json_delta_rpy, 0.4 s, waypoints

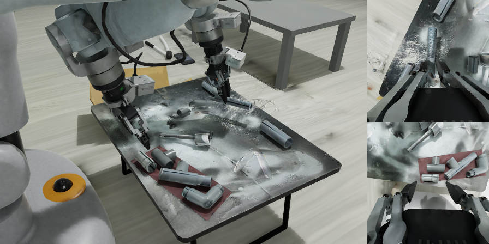R 289 -30 347, 31 2 -95, 7 -100 0, 71. L 604 52 322, 21 -19 -96, -87 -49 -10, 21. Camera 28 -651 823, 44 72 -54, 85 -52 0

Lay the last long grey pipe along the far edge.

{"right": {"position": {"x": 52.5, "y": 7.6, "z": -5.5}, "rotation": {"roll": -0.2, "pitch": 1.3, "yaw": 8.9}}, "left": {"position": {"x": 29.0, "y": -5.5, "z": -4.1}, "rotation": {"roll": 1.2, "pitch": -2.6, "yaw": -14.0}, "grip": 0.05}}
